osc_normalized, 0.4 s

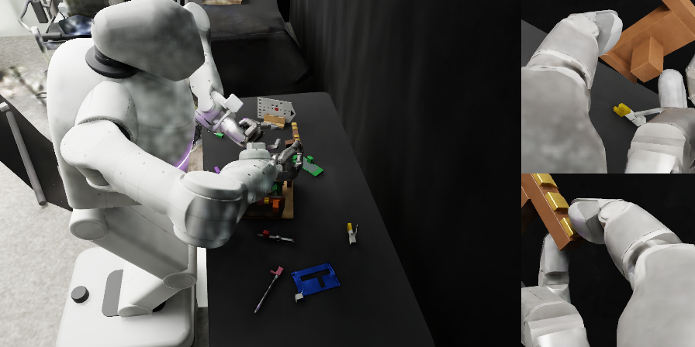R 470 -10 290, 52 83 19, -11 -15 98, 10, tips -41 -86 193, -40 -102 193, -24 -78 97, -5 -82 91, 16 -87 80. L 413 62 279, 99 -4 15, -2 -99 -16, 38, tips -47 72 198, -46 119 198, -25 77 99, -5 79 94, 14 83 85. Camera 259 -829 1058, 8 68 -73, 99 -12 0

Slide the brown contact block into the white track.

[0.000, 0.000, 0.000, 0.000, 0.000, 0.000, 1.00, 0.000, 0.000, 0.000, 0.000, 0.000, 0.000, 0.000, 0.000, 0.000, 0.000, 0.000, 0.000, 0.000, 0.000, 0.000, 0.025, -0.042, -0.036, -0.001, -0.002, 0.012, 0.36, 0.010, 0.021, -0.007, 0.009, -0.027, -0.007, 0.000, 0.000, 0.000, 0.000, 0.000, 0.000, 0.000, 0.000, 0.000]
